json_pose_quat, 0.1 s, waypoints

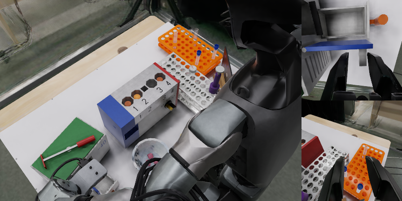R 259 -250 243, 79 49 -38, 52 -86 -2, 29. L 151 357 72, 2 -27 -96, -99 -12 1, 27. Camera -75 345 773, 41 -36 -84, -66 -75 0
{"right": {"position": [0.259, -0.250, 0.243], "rotation": [0.158, -0.802, -0.217, -0.534], "gripper": 0.029}, "left": {"position": [0.151, 0.357, 0.072], "rotation": [0.094, 0.740, -0.658, 0.099], "gripper": 0.027}}

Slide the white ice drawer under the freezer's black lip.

{"right": {"position": [0.259, -0.250, 0.244], "rotation": [0.160, -0.801, -0.220, -0.533], "gripper": 0.030}, "left": {"position": [0.149, 0.366, 0.072], "rotation": [0.087, 0.750, -0.649, 0.089], "gripper": 0.028}}
